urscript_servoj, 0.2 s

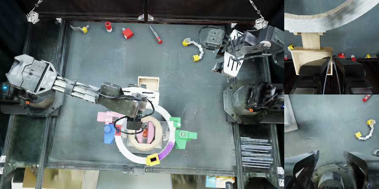R joints -21 -37 22 2 85 -3, 67 -253 301, 9 31 -95, 96 -28 0, 43. L joints -16 22 -23 29 98 78, -6 17 231, 51 -1 -86, 2 100 1, 3. Camera -254 -10 1008, 27 1 -96, 4 -100 0
servoj([-0.3594, -0.6454, 0.3826, 0.0414, 1.4845, -0.0511]) # right
rq_move(69) # right
servoj([-0.2710, 0.3846, -0.3982, 0.5145, 1.7099, 1.3556]) # left
rq_move(242) # left

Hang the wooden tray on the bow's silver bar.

servoj([-0.2798, 0.3855, -0.3893, 0.5140, 1.7031, 1.3427]) # left
rq_move(255) # left
